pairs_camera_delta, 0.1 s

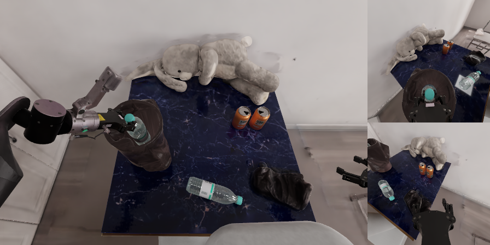R 508 132 587, -37 -33 87, 89 -39 23, 71. L -182 -9 639, 46 -4 89, 69 65 -33, 30. Camera 823, 0 -53 -85

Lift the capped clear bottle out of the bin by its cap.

L: position x=-1 y=-21 z=-88 rotation rx=+13.8 ry=+4.8 rz=+1.7 grip=-30
